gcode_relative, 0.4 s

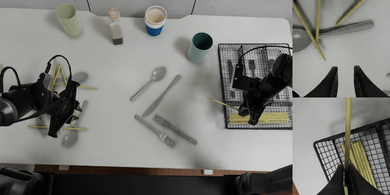R 229 -318 85, -22 17 -96, 91 -32 -26, 3. L 209 202 95, 10 -23 -97, 92 -35 18, 18. Camera -1 -1 845, 33 -1 -94, 1 -100 2

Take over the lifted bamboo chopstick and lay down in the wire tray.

T1 G91 G1 X0.5 Y-44.5 Z-2.7 A-3.6 B-3.3 C10.2 S0.0
T2 G91 G1 X-10.2 Y24.2 Z-6.3 A4.1 B3.8 C9.5 S16.7
